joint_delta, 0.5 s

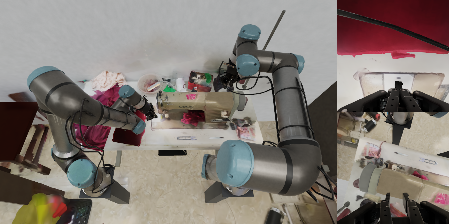R joints 79 -104 103 -90 -90 -26, 410 -319 321, 0 0 -100, -25 97 0, 30. L joints 48 -70 133 -172 -110 45, 401 70 16, 0 -46 -89, 100 0 0, 0. Camera -200 -9 1072, 52 0 -86, -1 -100 0

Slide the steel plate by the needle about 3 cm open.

R500500500500500500501 L502506500493500502500
